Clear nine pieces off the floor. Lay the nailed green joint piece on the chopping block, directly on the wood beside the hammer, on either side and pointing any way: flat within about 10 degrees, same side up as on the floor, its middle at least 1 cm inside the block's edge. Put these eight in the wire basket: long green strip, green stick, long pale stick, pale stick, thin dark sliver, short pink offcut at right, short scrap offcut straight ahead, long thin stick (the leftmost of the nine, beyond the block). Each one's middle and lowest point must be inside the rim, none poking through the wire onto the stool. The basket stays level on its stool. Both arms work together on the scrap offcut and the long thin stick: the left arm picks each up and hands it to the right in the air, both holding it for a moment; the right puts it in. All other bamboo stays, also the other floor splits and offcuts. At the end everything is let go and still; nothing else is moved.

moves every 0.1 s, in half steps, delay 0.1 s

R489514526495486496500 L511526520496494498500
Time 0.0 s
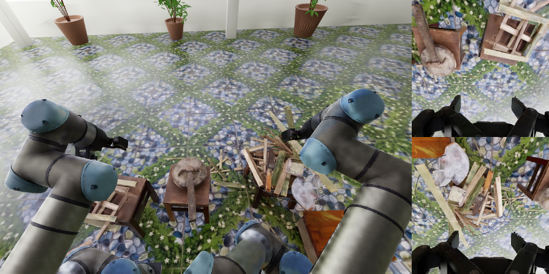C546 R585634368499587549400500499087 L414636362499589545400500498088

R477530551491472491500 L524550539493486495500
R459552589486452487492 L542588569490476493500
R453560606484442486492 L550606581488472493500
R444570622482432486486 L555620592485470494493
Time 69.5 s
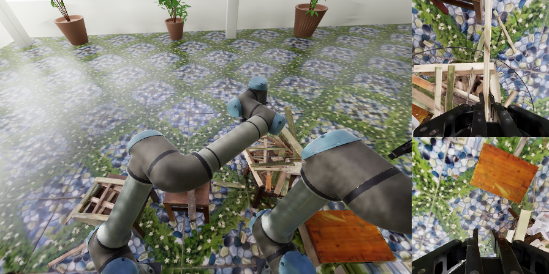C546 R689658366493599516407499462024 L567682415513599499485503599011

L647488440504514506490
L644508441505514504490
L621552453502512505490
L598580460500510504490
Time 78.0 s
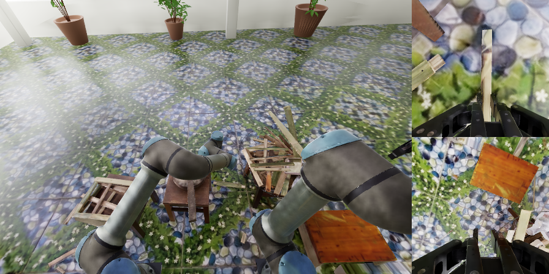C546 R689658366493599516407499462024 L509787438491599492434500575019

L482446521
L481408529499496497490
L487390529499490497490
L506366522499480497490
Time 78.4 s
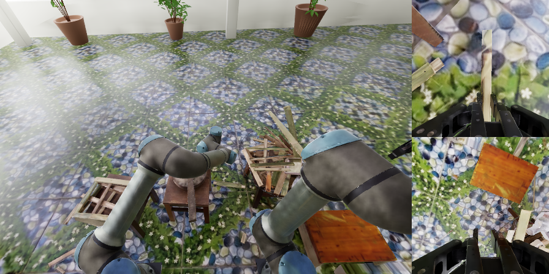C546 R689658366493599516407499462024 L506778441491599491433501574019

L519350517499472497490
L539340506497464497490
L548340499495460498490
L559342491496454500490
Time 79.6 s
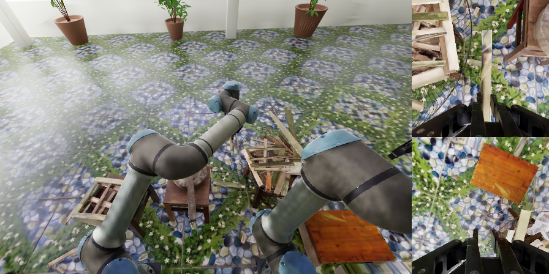C546 R689658366493599516407499462024 L536702435504598482400502493019

L608430458501414507490
L614454454503408508490
L617456458504408506490
L618476456504408506490
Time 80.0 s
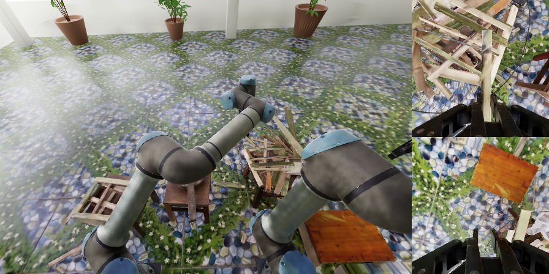C546 R689658366493599516407499462024 L555691427508599486418498443019

L617486458505408504490
L617504458505410504490
L614512459504410502490
L601536464502422501490
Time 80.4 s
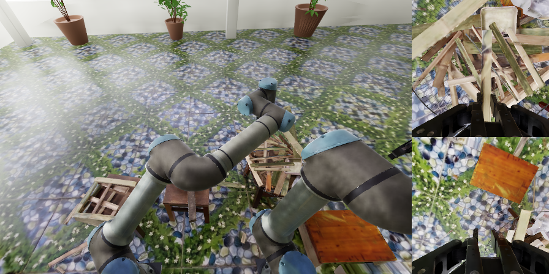C546 R689658366493599516407499462024 L576689419510599494462499407019

L585550470503432499490
L556560483502458501490
L533558489500472500490
L512552497500490500490
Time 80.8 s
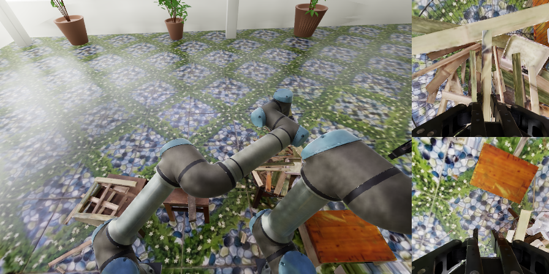C546 R689658366493599516407499462024 L590697414512599500500500400019

L506548496
L501542498
L500538500
L500524500500500500515
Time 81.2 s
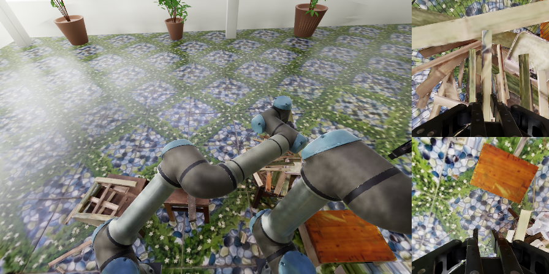C546 R689658366493599516407499462024 L591705414512599500503500400019

L500512500500500500515
L500504500499500502515
L500502500500500500507
hold
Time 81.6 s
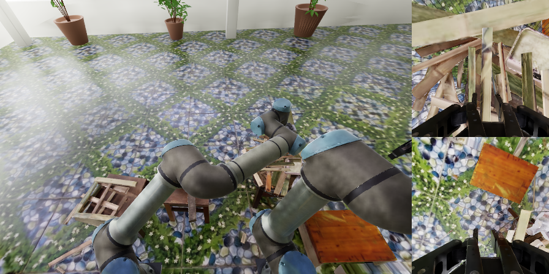C546 R689658366493599516407499462024 L591708414512599500503500400034

hold
L502494501
hold
hold
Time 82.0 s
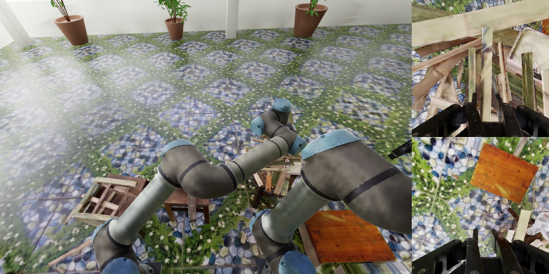C546 R689658366493599516407499462024 L591708414512599500503500400034

hold
hold
L498468499
L496434500
L471400502498506499500
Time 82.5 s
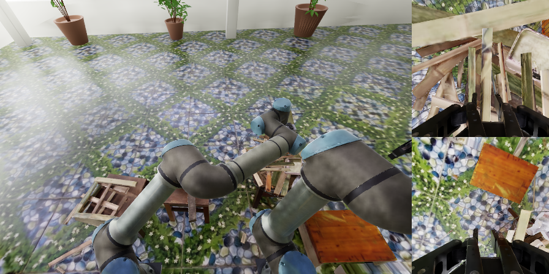C546 R689658366493599516407499462024 L591705414512599500503500400034

L447396507495512498500
L398424514491526496500
L372454518487534494500
L346496517484542491500
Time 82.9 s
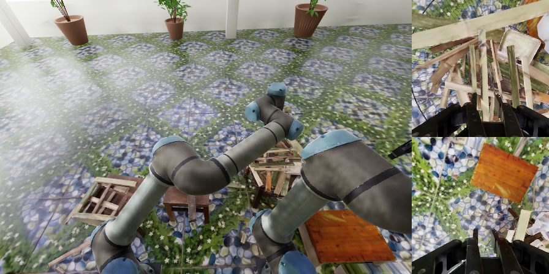C546 R689658366493599516407499462024 L580690415513599495493496400034

L345516519483544488500
L347548515484546486490
L356560515484546486490
L379578508485544485484
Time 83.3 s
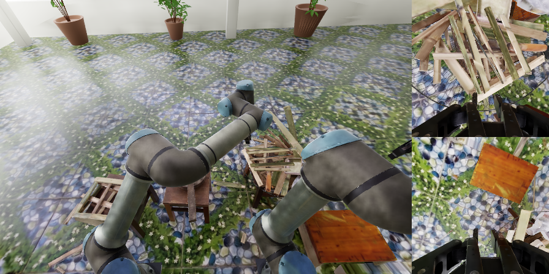C546 R689658366493599516407499462024 L552694418516597481465488407028

L396584507485542485493
L418604499486546483487
L428622495485548480493
L441646485484554476487
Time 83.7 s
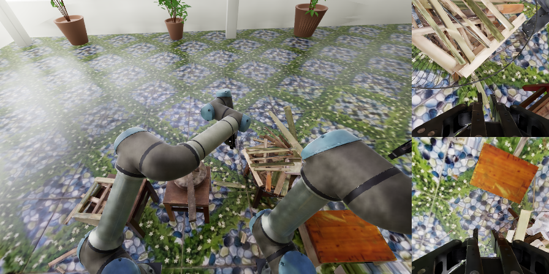C546 R689658366493599516407499462024 L536707419519593469443485419016

L451654483485554474493
L463660479485556469491
L470662478485554469500
L477662477485554465500
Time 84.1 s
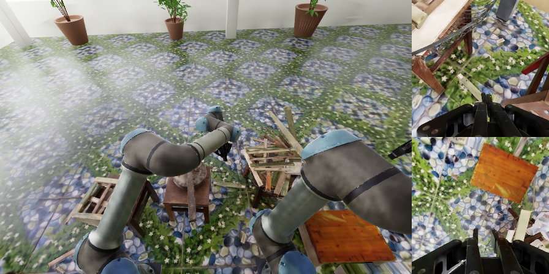C546 R689658366493599516407499462024 L527733416520587454417489445003

L482660477487552466500
L487646479487548466500
L491630481487540470500
L496598485491530476500
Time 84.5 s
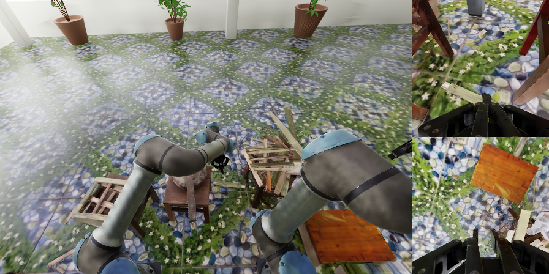C546 R689658366493599516407499462024 L523764412520577439403507478001

L497578488493522482500
L499540493496512489500
L499520497498506495500
hold
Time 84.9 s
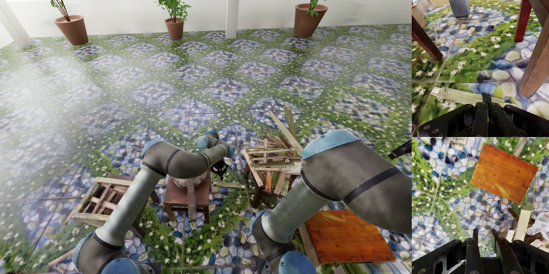C546 R689658366493599516407499462024 L523776410519572433402517490001

hold
hold
hold
L496520479
L495538456
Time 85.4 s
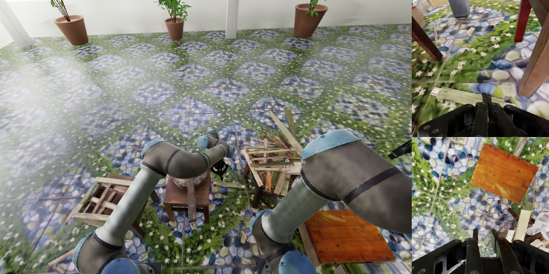C546 R689658366493599516407499462024 L523776409519572433402517490001

L498546445
L506536452
L506526466
L507518475
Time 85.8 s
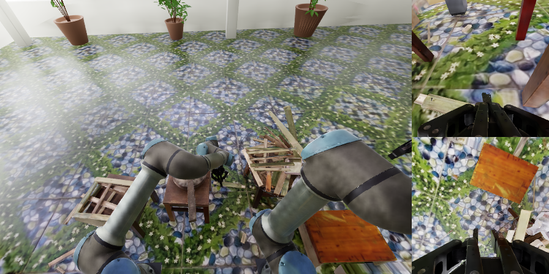C546 R689658366493599516407499462024 L522783402519572433402517490001

L506510487
L505506489
L510502511
L517500527
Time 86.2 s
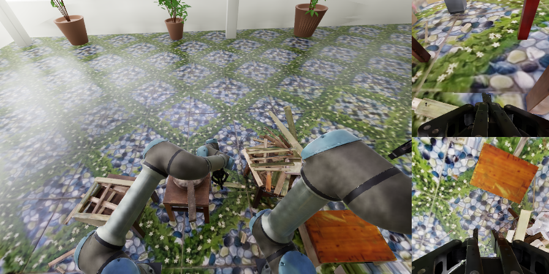C546 R689658366493599516407499462024 L523786398519572433402517490001

L527498553
L526502560
L529502568
L528504565
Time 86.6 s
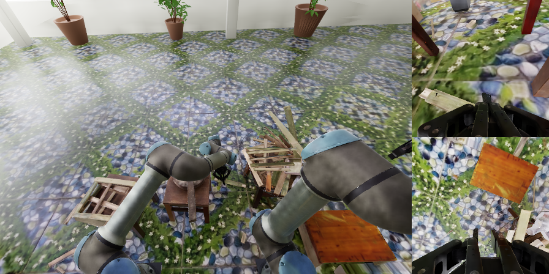C546 R689658366493599516407499462024 L527786407519572433402518490001

L528502565
L528504565
L523502556
L519504546
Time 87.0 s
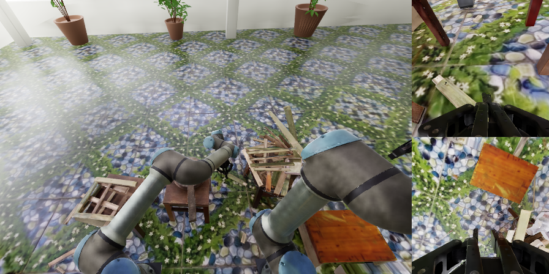C546 R689658366493599516407499462024 L532786418519572433402518490001

L506486531501492503500
L497472523503486503500
L494464519506466511517
L502466525508452517517
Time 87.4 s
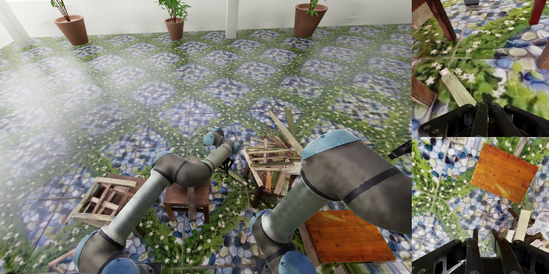C546 R689658366493599516407499462024 L534784425522573435402516485001

L507474525509438524538
L510478526509434524525
L512480523508436521532
L512482523507438518519
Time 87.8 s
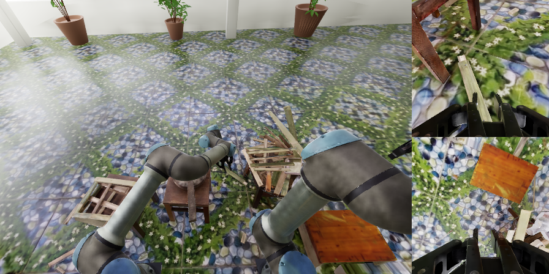C546 R689658366493599516407499462024 L535780429533580450413505451036

L510484517505452513511
L509488515502462510500
L506492507500482504500
L504494502501492503500
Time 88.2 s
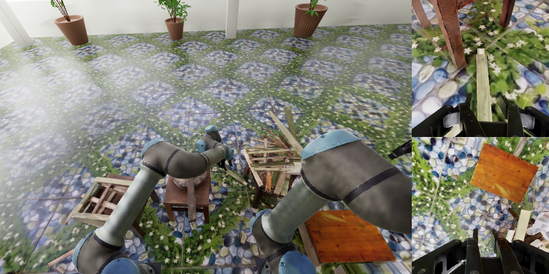C546 R689658366493599516407499462024 L536778432539584462431500428051

L502496501
hold
hold
hold
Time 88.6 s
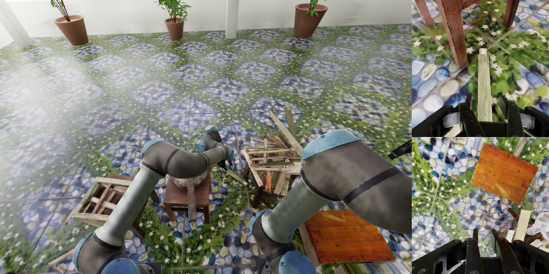C546 R689658366493599516407499462024 L536777432539585464432500427051

hold
L521504483495498496500
L540508465492496492500
L552524451492496492500
L550538450
L539542460
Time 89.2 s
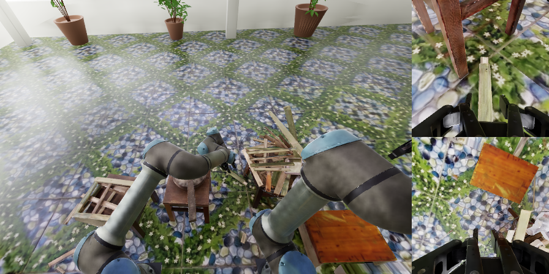C546 R689658366493599516407499462024 L543779427542582462433500426051

L532538468
L519530478
L516524483
L509516489
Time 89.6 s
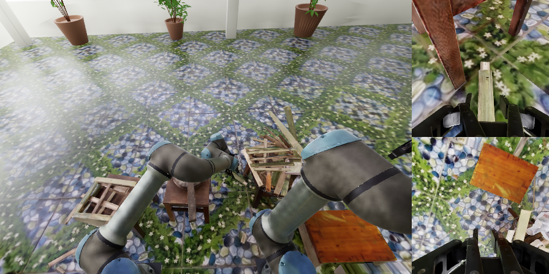C546 R689658366493599516407499462024 L548785422543582462433500426051

L506512492
L504506495
L502506496
L502504496
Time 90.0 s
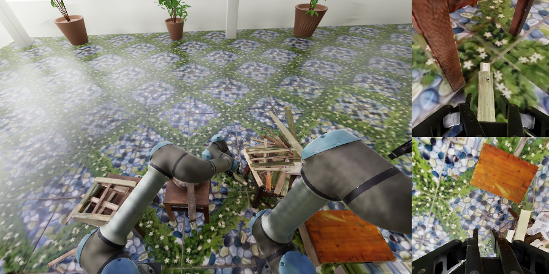C546 R689658366493599516407499462024 L549786421543582462433500426051

hold
hold
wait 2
L498502499500500500460
L498502499500502500460
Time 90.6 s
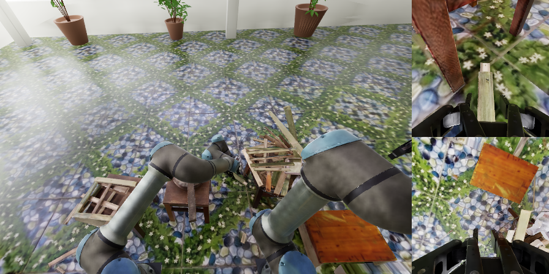C546 R689658366493599516407499462024 L549786420543582461433500426051

L500500500500502500460
L500500500500500500468
L499500502500500500471
L500500500500500500471
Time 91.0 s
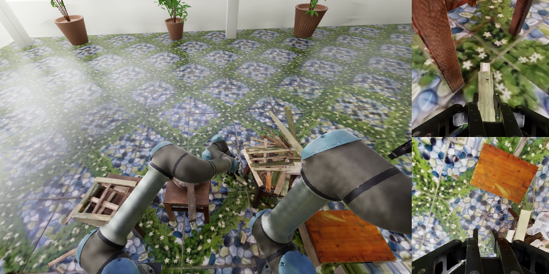C546 R689658366493599516407499462024 L549787420542582461433500426029

L500500500500500500471
L500500500
hold
hold
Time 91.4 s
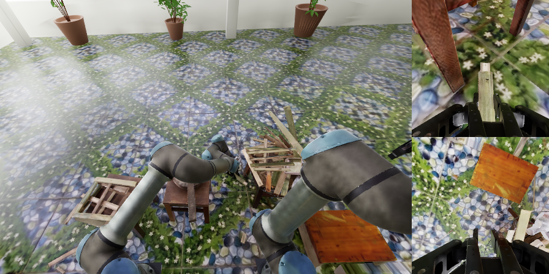C546 R689658366493599516407499462024 L549787420543582461433500426029

hold
L481478518
L463456534
L440418548
L429396547500498500490
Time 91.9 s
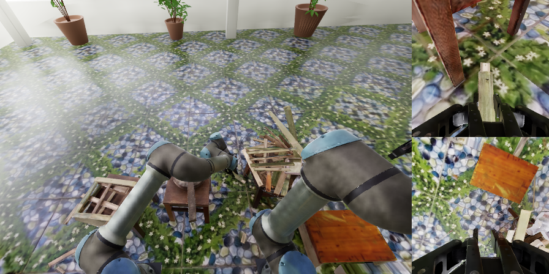C546 R689658366493599516407499462024 L545782423542582461433499426029

L420376533500494500490
L417370520502490501490
L417362500502488501490
L418360492502488501490
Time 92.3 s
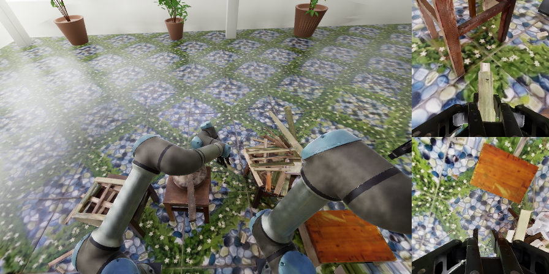C546 R689658366493599516407499462024 L531761428544582463436499423029

L419362480500488500490
L422362474502486501490
L421364467502486501490
L422364463503484499490
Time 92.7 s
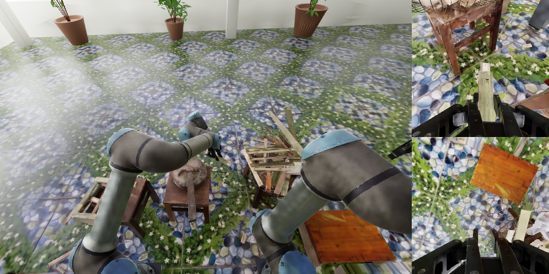C546 R689658366493599516407499462024 L517737424546582467443499418029

L417368459501484498490
L417370455501484498490
L413382449501484498490
L413392444501482498490
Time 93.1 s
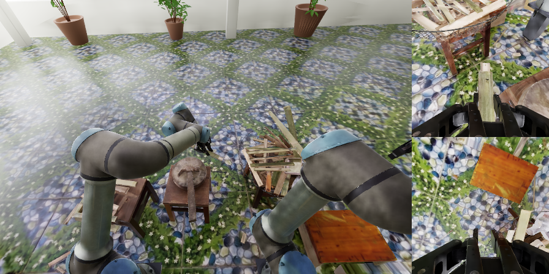C546 R689658366493599516407499462024 L502714417549582472451500413029

L416426443499482497490
L423450446498484499490
L441506456500490500490
L457538468501492498490
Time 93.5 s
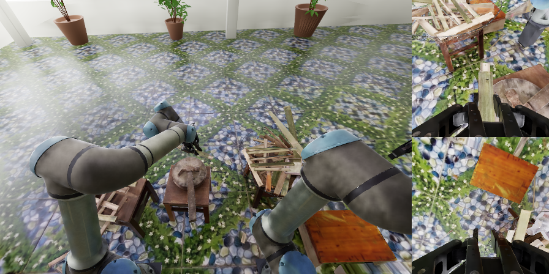C546 R689658366493599516407499462024 L487702407552582476460499408029

L479562484
L492558494
L502546501
L500538500
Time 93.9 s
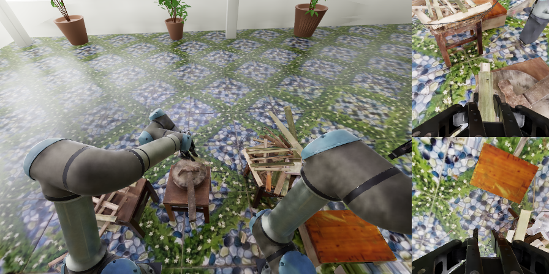C546 R689658366493599516407499462024 L483711404553582478462500407029

L500520500
L500510500
hold
hold
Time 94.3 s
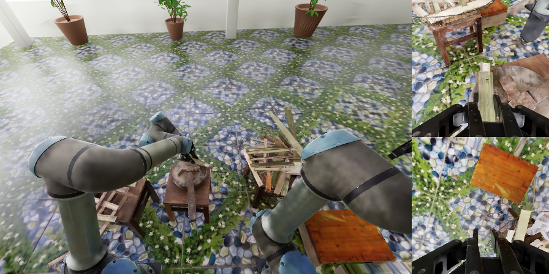C546 R689658366493599516407499462024 L483715403553582478462500407029

hold
L502498501500500500515
L501498503500500500515
L501498503500500500515
L500500500500500500508
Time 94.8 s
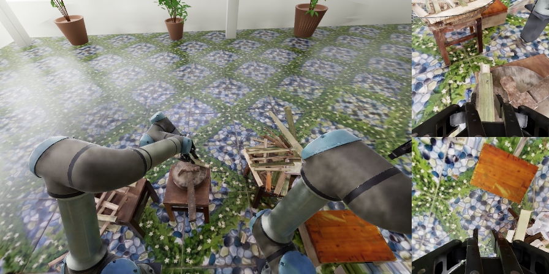C546 R689658366493599516407499462024 L483715404553582478462500407040

L501476498
L500452500
L500408500
L500384500
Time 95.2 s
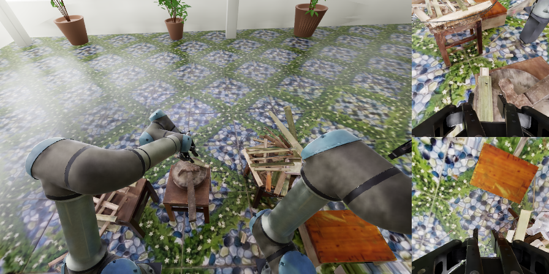C546 R689658366493599516407499462024 L483710404553582478462499407044

L498354499
L496344498
L491350496
L487368494
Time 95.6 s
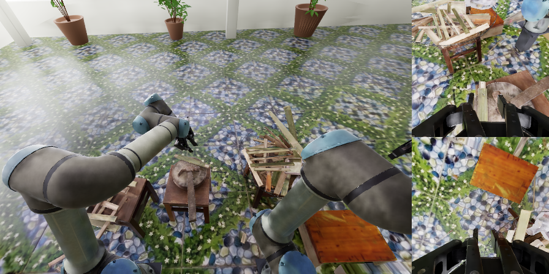C546 R689658366493599516407499462024 L483685403553582478462499407044

L476406490
L468436484
L450492474
L439528469
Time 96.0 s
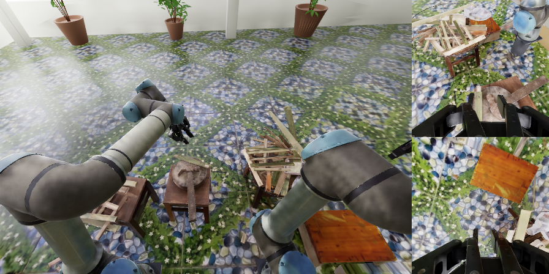C546 R689658366493599516407499462024 L478670401554582478462500407044

L441550470
L454544475
L475526487
L489512495
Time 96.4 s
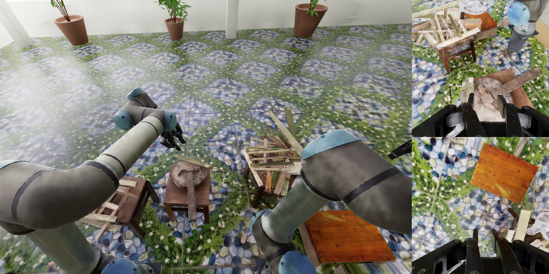C546 R689658366493599516407499462024 L469677396554581478462500407044

hold
hold
hold
hold
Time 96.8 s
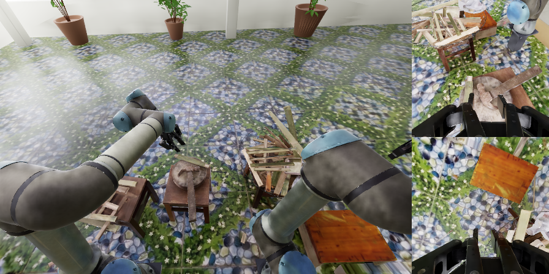C546 R689658366493599516407499462024 L469678396554582478462500407044

hold
hold
hold
hold
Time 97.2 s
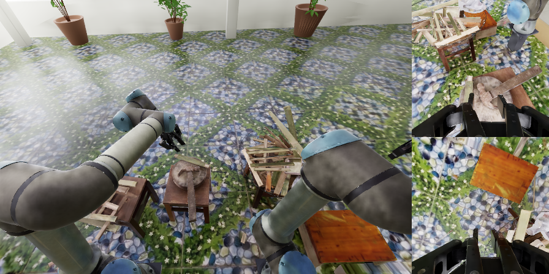C546 R689658366493599516407499462024 L469678396553582478462500407044

hold
hold
hold
hold
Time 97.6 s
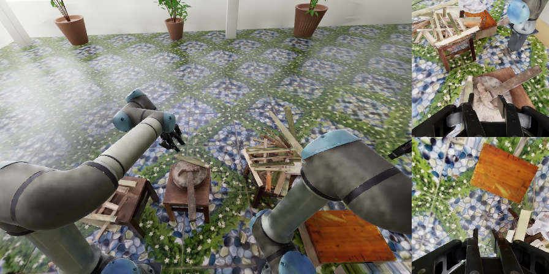C546 R689658366493599516407499462024 L469678396553582478462500407044

done
